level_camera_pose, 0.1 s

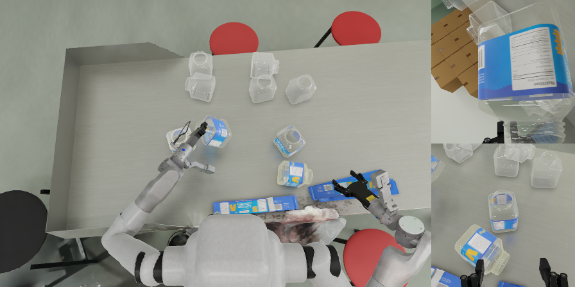R 455 986 191, -37 57 73, 90 2 44, 70. L -63 1069 438, 46 31 83, -58 81 1, 8. Camera 1279, -1 95 32, 100 1 0
R614746298463557573590502544070 L484767359546531583442581501008

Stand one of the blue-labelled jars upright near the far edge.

L494766367544541580425565508000
